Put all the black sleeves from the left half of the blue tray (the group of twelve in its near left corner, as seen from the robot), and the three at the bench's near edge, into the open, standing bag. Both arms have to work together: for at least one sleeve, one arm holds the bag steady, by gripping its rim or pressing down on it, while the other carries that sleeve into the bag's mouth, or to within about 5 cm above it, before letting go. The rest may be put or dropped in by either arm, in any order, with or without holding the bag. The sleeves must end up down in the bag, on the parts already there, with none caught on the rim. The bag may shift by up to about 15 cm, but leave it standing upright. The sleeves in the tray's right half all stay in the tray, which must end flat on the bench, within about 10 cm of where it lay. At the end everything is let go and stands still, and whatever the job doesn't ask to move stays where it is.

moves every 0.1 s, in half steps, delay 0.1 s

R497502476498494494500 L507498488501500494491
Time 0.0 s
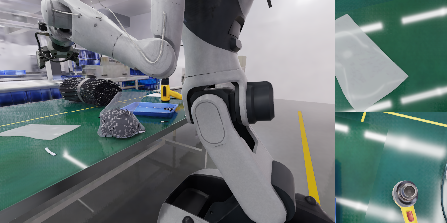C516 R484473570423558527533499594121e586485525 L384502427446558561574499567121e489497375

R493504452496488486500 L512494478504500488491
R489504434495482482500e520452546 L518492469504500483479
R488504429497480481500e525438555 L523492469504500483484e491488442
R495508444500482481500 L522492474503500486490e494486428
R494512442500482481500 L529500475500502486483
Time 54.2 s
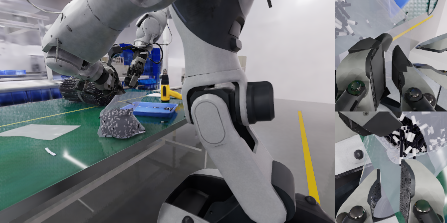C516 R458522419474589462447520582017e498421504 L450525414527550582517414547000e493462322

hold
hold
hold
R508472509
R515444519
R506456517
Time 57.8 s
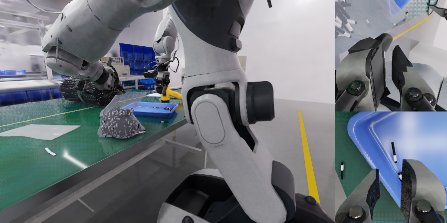C516 R488539475497599489422504563018e511415527 L450525414527550582517414547000e493462322

R525558532512490497500
R525556529512490497500e487542494
R517536515508494497500e494530499
R513532509
R508532509503498498500
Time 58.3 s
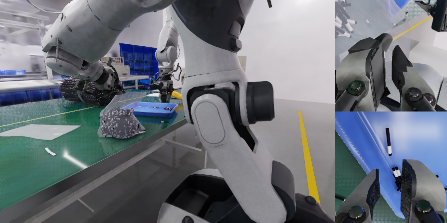C516 R493550481499600497418501558018e508422525 L450525414527550582517414547000e493462322

R510534508
R508528505503496501500
R507522503
R507518503502498499500
R504516502
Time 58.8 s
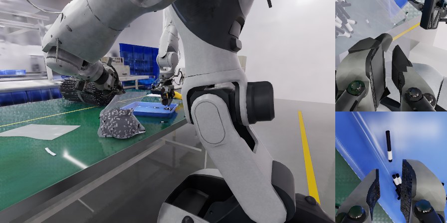C516 R495557483499600499418500557018e507427524 L450525414527550582517414547000e493462322

R504514502502498499500
R504514502
R502514503503498501500
R502510503
R503506501
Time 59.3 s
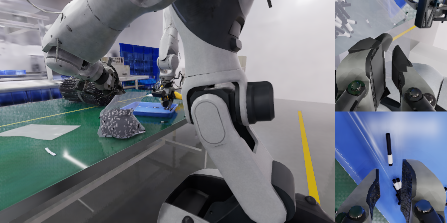C516 R495560484500600500417500556018e506429523 L450525414527550582517414547000e493462322

hold
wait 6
R498518501500490500500
R497536499500480500500
R502536499501486497500
R503526498
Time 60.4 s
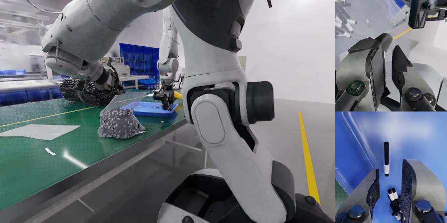C516 R495564484499600500413499549018e505432521 L450525414527550582517414547000e493462322

R502516499
R502510499
R502508499
R502508499
R502504499500500500482
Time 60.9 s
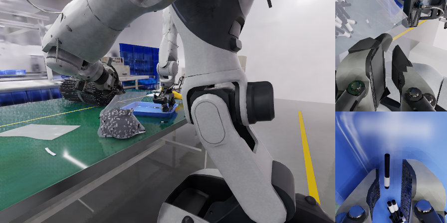C516 R495568484500600501412500548018e504435520 L450525414527550582517414547000e493462322

R502502499500500500482
R503502501500500500488
hold
hold
hold
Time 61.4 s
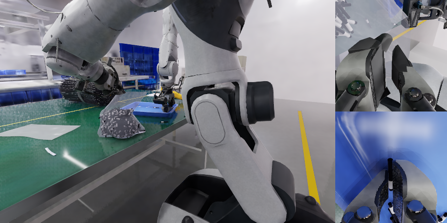C516 R495568484500600501412500548003e504435520 L450525414527550582517414547000e493462322

R502486499
R502472499
R498434501e515450528
R495402503e526426538
R492430503
R494472502
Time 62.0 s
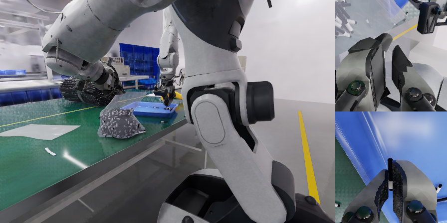C516 R496557483501600501412500548003e506427523 L450525414527550582517414547000e493462322

R500496500
hold
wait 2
R489464490496502500498
R479432478493506500498
R463412460488514503498
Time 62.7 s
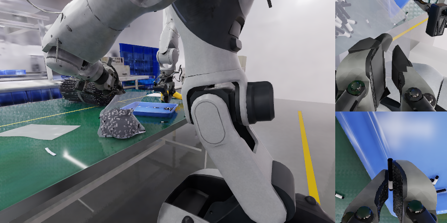C516 R495550482501600499413501549003e508423525 L450525414527550582517414547000e493462322

R458408446482518505498
R457414433480518506498e528482529
R456422426481520507498e519498523
R463442427483518506498
R473456435486514504498
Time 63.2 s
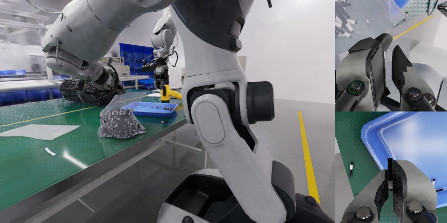C516 R486531469496599486421506561003e513415530 L450525414527550582517414547000e493462322

R476466444488512503498
R473470439488512503498
R471474436489512505498e487530494
R474476436489510505498e487532494
R474482433488512503498
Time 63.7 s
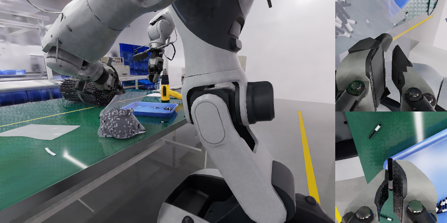C516 R478521453490596476429510570003e512418529 L450525414527550582517414547000e493462322

R469484432488514503498
R471486433489512505498
R470492434487512506498
R468498431487512506498e479548475
R470500434489512505498e480550472
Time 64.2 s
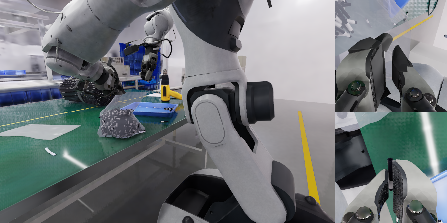C516 R470518437482593468438515577003e507425524 L450525414527550582517414547000e493462322

R470506431489512505498
R464512433489514505498
R467516438489514505498
R473518446492508503498
R479520456
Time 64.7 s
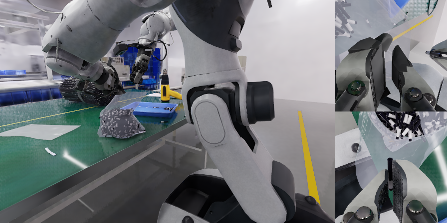C516 R461520423474589462446519582003e502436517 L450525414527550582517414547000e493462322

R483514470
R493508485e498520489
R500504496e502516499
R502500496499500498517
R500500500500502500517
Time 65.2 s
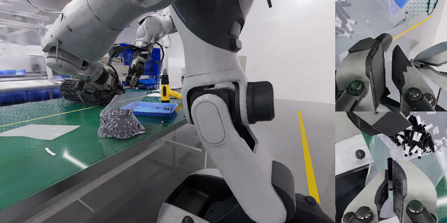C516 R459522418474589462446520582004e501440512 L450525414527550582517414547000e493462322

R498500501500502500513
hold
hold
hold
hold
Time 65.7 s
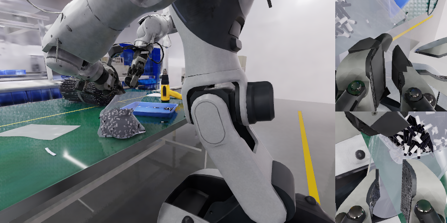C516 R459522418473589462447520582018e501440512 L450525414527550582517414547000e493462322

R506472510
R515444519
R505456516
R498484508
hold
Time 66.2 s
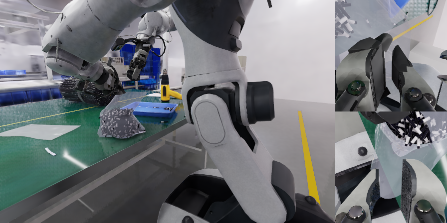C516 R460515420474588461447520582018e502437516 L450525414527550582517414547000e493462322

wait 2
R517502527503502498500
R533504552505506497500
R524504542505506497500
R524510542507508496500
R532516551510512494500
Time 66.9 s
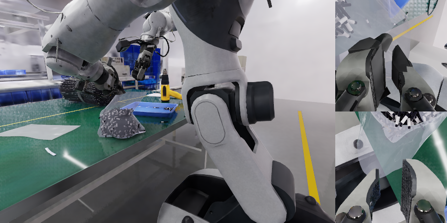C516 R465516427474590465450519585018e505436521 L450525414527550582517414547000e493462322

R539520558513514491500
R538526556512516490500
R540532555511516488500
R538536552510516489500
R538542545510516489500
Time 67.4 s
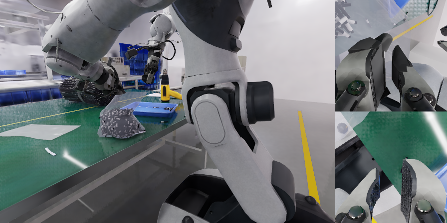C516 R474522441478595478463513592018e508436526 L450525414527550582517414547000e493462322

R539550542510516489500
R538552537509514487500
R537558529509516487500
R535566521510518486500
R534566516509516485500e486516478
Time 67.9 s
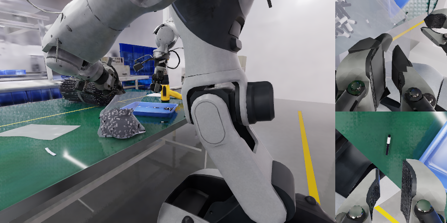C516 R482534451485598489478507597018e510442528 L450525414527550582517414547000e493462322

R529566505509514487500
R523568499510514489500
R521564496510514489500
R514542496505508492500
R509534492504504495500
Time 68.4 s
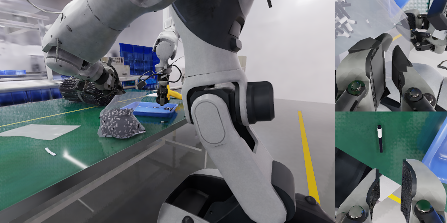C516 R489549452495600497493503600018e506446520 L450525414527550582517414547000e493462322

R508534490502504496500
R510532486501504494500e485506469
R510526489501504494500e482496469
R501520494
R501516494503502501500
